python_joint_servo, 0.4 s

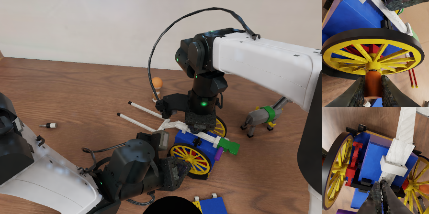R joints 29 113 96 -71 0 -59, 334 -69 130, 2 0 -100, 100 -5 2, 0. L joints -47 96 20 51 6 -51, 246 -42 82, 53 -73 -42, -29 -63 72, 18. Camera -25 2 567, 70 4 -71, 9 -100 3
right.servo_j([0.505, 1.973, 1.672, -1.246, -0.005, -1.031])
right.gripper.move(0.000)
left.servo_j([-0.813, 1.672, 0.348, 0.890, 0.096, -0.886])
left.gripper.move(0.018)

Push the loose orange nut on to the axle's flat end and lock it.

right.servo_j([0.511, 1.983, 1.634, -1.250, -0.003, -1.026])
left.servo_j([-0.851, 1.624, 0.386, 0.755, 0.023, -0.825])
left.gripper.move(0.012)
